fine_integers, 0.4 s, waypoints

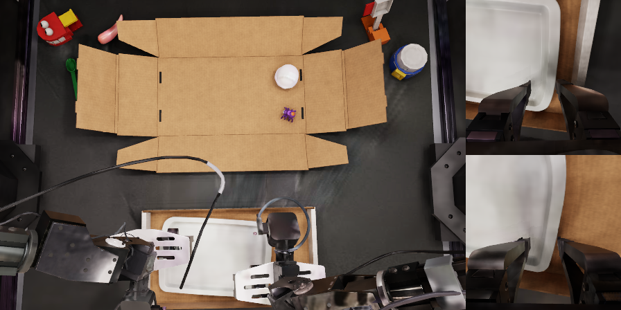R -154 -53 22, -2 19 -98, 4 -98 -19, 28. L -90 130 17, 2 -15 -99, -2 99 -15, 28. Camera -10 5 717, 12 0 -99, 0 -100 0
-15386,-5268,2223,-29519,-615,182,2803,-8987,12972,1706,-261,31152,-2396,2832

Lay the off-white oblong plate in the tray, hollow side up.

-14421,-6202,2080,-29481,-368,37,2630,-9918,13588,2059,-144,31217,-2920,2646
